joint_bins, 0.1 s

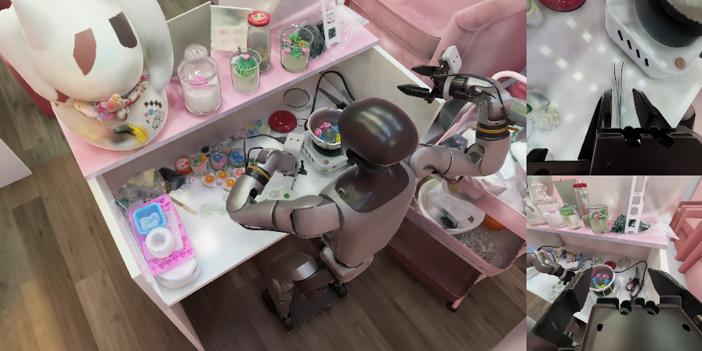R joints 40 -62 -106 -23 82 74 49, 165 -280 331, 88 36 -31, 36 -93 -5, 82. L joints -56 41 -52 -16 -101 63 36, 243 -15 47, 24 -49 -84, -78 -62 13, 28. Camera -235 423 1005, 45 -30 -84, -55 -84 1

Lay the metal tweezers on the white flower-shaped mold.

128 128 128 128 128 128 128 255 130 127 126 129 135 126 123 85
